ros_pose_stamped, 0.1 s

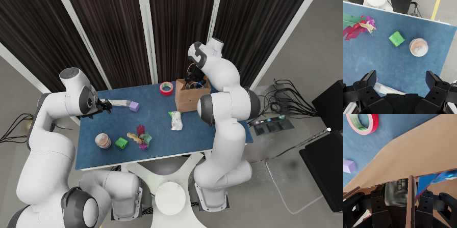R 568 -196 227, -25 42 -87, -41 -86 -29, 48. L 354 319 350, 0 0 -100, -24 97 0, 84. Camera -133 -22 1202, 47 -3 -88, -9 -100 -2
right_pose: {position: {x: 0.5679, y: -0.1957, z: 0.2267}, orientation: {x: -0.949, y: 0.184, z: 0.171, w: 0.188}}
right_gripper: {position: 0.0478}
left_pose: {position: {x: 0.3541, y: 0.3195, z: 0.3496}, orientation: {x: 0.122, y: -0.993, z: -0.001, w: 0.000}}
left_gripper: {position: 0.0838}

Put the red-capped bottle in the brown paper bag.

right_pose: {position: {x: 0.5591, y: -0.1949, z: 0.2157}, orientation: {x: -0.957, y: 0.184, z: 0.160, w: 0.160}}
right_gripper: {position: 0.0096}
left_pose: {position: {x: 0.3543, y: 0.3195, z: 0.3497}, orientation: {x: 0.122, y: -0.993, z: -0.001, w: 0.000}}
left_gripper: {position: 0.0837}
